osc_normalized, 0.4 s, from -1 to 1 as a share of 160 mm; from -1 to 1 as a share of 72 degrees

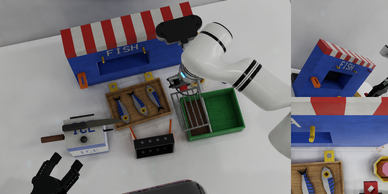R 429 -92 111, 18 1 -98, 8 -100 0, 20. L 259 209 229, 74 -65 -18, -46 -68 57, 62. Camera 99 70 1032, 32 -6 -95, -19 -98 0

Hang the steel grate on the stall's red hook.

[0.103, 0.258, 0.412, 0.023, -0.343, -0.017, 0.78, 0.000, 0.000, 0.000, 0.000, 0.000, 0.000, -1.00]
